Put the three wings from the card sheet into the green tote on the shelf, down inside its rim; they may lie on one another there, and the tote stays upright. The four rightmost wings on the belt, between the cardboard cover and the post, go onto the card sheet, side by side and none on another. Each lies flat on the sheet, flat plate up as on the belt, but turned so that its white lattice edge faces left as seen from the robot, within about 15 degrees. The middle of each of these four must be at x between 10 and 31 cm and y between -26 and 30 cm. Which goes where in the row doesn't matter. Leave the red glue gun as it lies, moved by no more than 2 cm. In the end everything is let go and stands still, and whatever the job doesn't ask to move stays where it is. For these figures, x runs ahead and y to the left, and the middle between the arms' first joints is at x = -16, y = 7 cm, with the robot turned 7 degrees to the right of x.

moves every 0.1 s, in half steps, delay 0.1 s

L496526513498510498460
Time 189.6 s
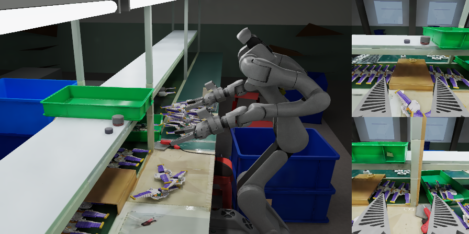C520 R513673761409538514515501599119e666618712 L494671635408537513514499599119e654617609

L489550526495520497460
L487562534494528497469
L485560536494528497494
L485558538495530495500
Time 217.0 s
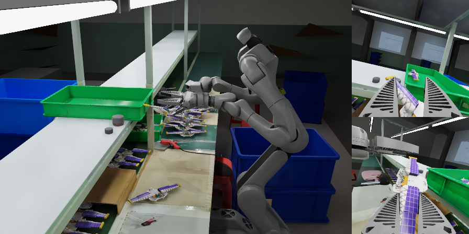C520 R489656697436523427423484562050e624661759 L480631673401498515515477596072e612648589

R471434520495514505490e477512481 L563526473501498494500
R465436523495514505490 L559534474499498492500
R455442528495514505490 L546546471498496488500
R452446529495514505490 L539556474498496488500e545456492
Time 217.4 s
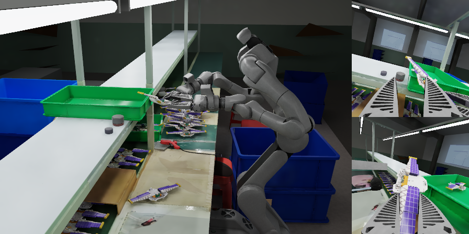C520 R482645702428519433430484570049e619663757 L491637668401503514512475596072e622638584

R448450530495514505490 L525564476498496488500e541470504
R446452530496516503490 L515570480496494486500
R446456530496516503490 L506572483498494484500
R445458528496514503490 L499574482498494484500
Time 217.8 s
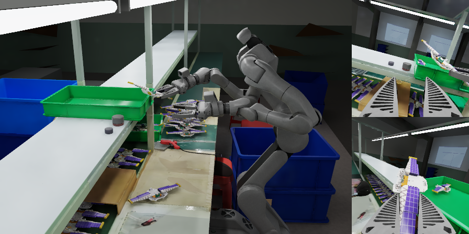C520 R471636709421516441439485578049e609665755 L495650664401512510507475596072e628634584

R442464530496514503490 L496574482496494486500
R440468535496516501490 L492572483496494486500e516512528
R438470535496516501490 L488570484498494488500e517516532
R438472535496516501490 L488572488498494488500
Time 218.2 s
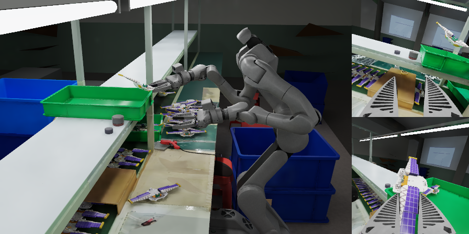C520 R457630717414514451449487585049e596666753 L494666660403523506500476597072e630636588

R436476535496516501490 L488572488498494486500
R436480535496516499490 L486568488498494486500
R436486535498516498490 L484568486496492488500
R436490535498516498490 L484570486496492488500
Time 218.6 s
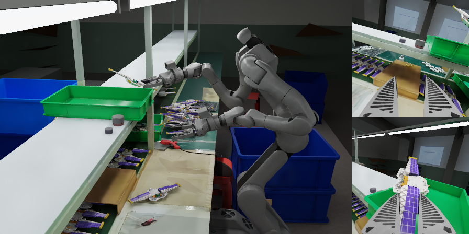C520 R446627723410514460458489590049e586666751 L492678658405531502494477597072e630639593

R436496535495516497490 L484570486498492486500
R434500533495518497490 L484568486498494486500e499524536
R434504533497518496490 L484568488496494486500e500526540
R436508531497516494490 L487572492498492486500
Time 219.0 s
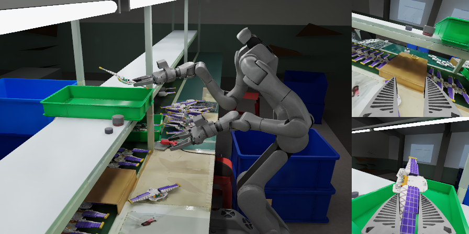C520 R433628730406515471469491595049e576664747 L490692656408540497488480597072e628644599

R436510533497516494490 L484570490498492486500
R436510531497516494490 L484570486496492486500
R436510531497516494490 L484570488496492486500
R436510531497516494490 L486570490496490486500e487528550
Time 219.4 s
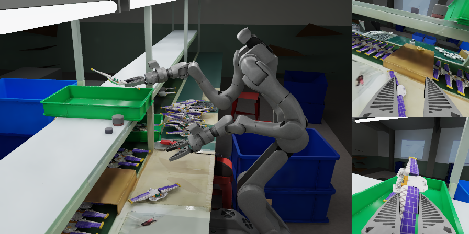C520 R421631738404519482480494598049e567661743 L488707654413549492481483597072e626649606

R435512529497518494490 L489568491496488486500e488528560
R435512529497518492490 L491568493496488486500
R437512527497516492490 L491568491494488485500
R435510529497516492490 L493568493494488485500
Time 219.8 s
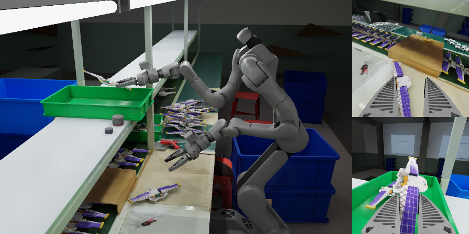C520 R408634745403524494493496600049e558656738 L487721653420557483472488595072e623654615

R461504513497510494490 L494540497497492490500e493512553
R465500511499510496490 L500536498497490492500e498508561
R462508517499512494490 L506542501495488491500
R473504508499506496490e477482491 L504530501497492492500e481512523
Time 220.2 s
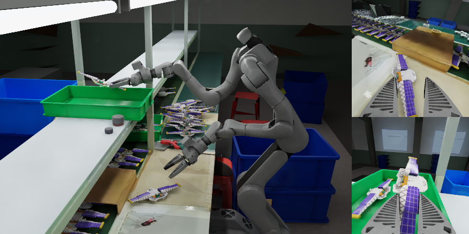C520 R400637749404529503502497600049e551652734 L488731652426562476464493593072e621657624

R477498505500504498490 L498518502497494494500
R485500506 L498514500
R492496499e492492497 L499508504e491504505
R487498506500504498490 L502510502497496496500e494504517
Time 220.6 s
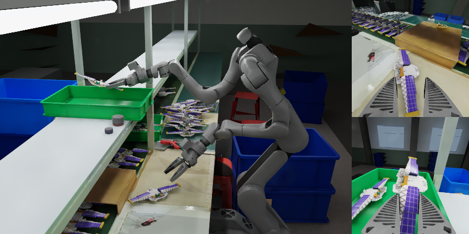C520 R397637750405530505504497600049e547649733 L488733652428564473462495592072e618658627

R489500506e487488494 L502510502e489506506
R487498506498504498490 L503512504497496496500
R491502505e492492497 L500508502e488506500
R489502506500504498490 L501510504498496498500
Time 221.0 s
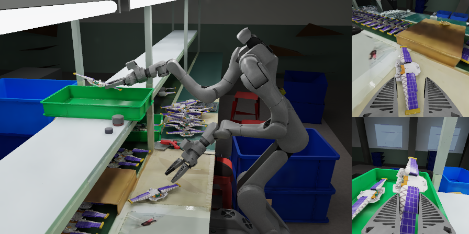C520 R395638751405531507507497600049e545647732 L489736652430565470459498591072e617659629

R487500506 L500510502
R486498504500504498490 L503510504498496498500
R492496503e492492499 L500504500e488506502
R494498503 L498502500
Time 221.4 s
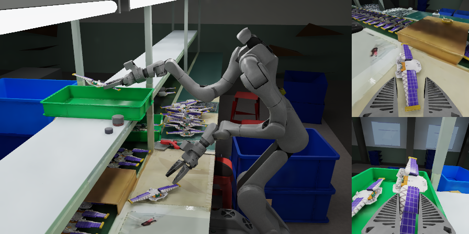C520 R393638753406532510510497599049e544645731 L490738653432566468457499590072e615660630

R496502501e494496501 L496502499e492504499
R494502501500500498490 L500506500500498498500e491504507
R490498501498502498490 L500506502497496496500
R488500504 L500508502
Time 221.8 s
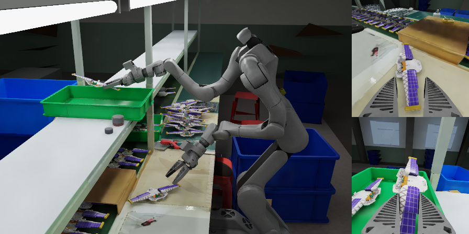C520 R391639753406534510510497599049e542644731 L491739652433567466455500589072e614660630

R492500503500502498490 L499506504
R496498503
hold
L496498501
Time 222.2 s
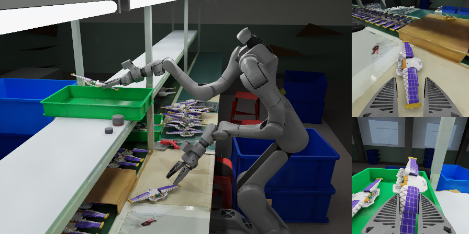C520 R390638754407534511511497599049e541643730 L491740653434567466455501589072e613661631

L496498501
hold
hold
hold
